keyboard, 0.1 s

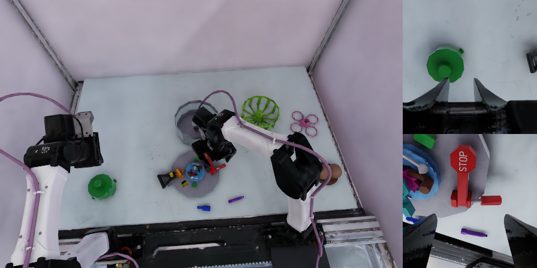R 44 853 356, -12 99 2, 85 9 51, 78. L -348 720 317, -4 86 50, 100 0 8, 27. Camera 923, -1 87 49, 100 1 0

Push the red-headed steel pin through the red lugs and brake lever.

-
